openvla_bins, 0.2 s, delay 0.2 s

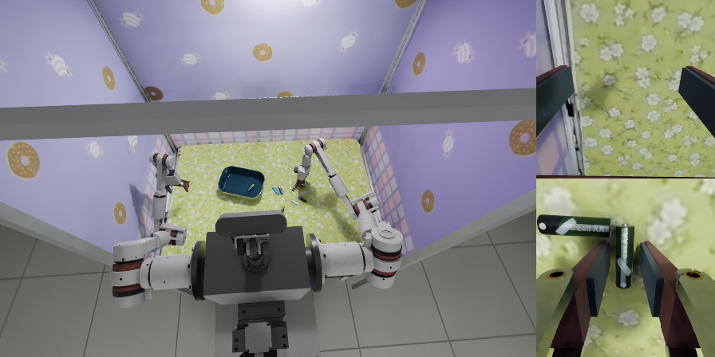R 186 27 1457, 1 50 87, 52 -74 42, 24. L -456 66 1339, 3 48 88, 100 -6 0, 78. Camera 1298, -1 -50 -87

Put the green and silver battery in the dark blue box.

124 124 119 127 128 128 5 128 128 128 128 128 128 255
